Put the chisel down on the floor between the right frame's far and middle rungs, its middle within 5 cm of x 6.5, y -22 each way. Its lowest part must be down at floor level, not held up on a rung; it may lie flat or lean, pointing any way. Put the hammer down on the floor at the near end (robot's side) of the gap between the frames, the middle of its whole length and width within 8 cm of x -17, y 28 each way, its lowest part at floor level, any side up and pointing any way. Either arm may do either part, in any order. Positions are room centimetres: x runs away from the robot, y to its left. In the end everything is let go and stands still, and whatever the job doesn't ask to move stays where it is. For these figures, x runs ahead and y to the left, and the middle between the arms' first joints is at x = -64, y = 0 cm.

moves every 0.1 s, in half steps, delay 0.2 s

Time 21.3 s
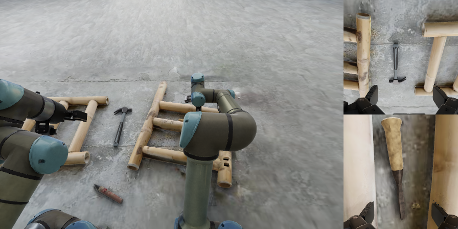C548 R549718440514599497520500598088 L401633363499587549400500498088

R500464502
R500476502
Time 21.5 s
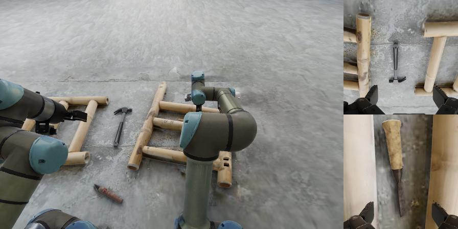C548 R549715440514599496520501598088 L401633363499587549400500498088

R502486502
R500494502
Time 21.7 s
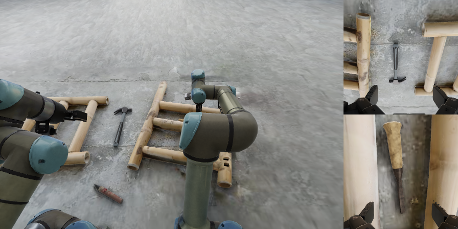C548 R549712440514599496520501598088 L401633363499587549400500498088

R500494502
R500494502
